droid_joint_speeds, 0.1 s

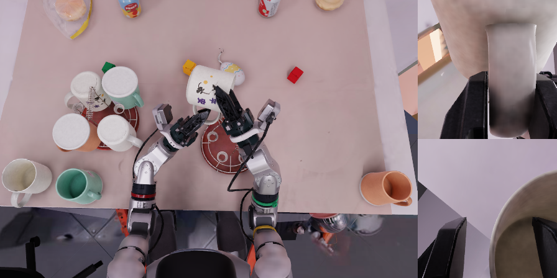R joints -44 -7 -9 -17 86 29 -14, 383 -49 321, 77 47 43, 59 -25 -77, 40. L joints -40 5 4 16 -81 39 -36, 362 -18 240, 41 -69 59, -63 25 73, 19. Camera 137 -5 853, 26 -3 -97, -2 -100 2

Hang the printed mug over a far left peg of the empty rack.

[0.20, -0.10, -0.10, -0.20, 0.17, 0.09, -0.01, 0.52, -0.03, 0.10, 0.06, 0.07, -0.04, 0.06, -0.06, 1.00]
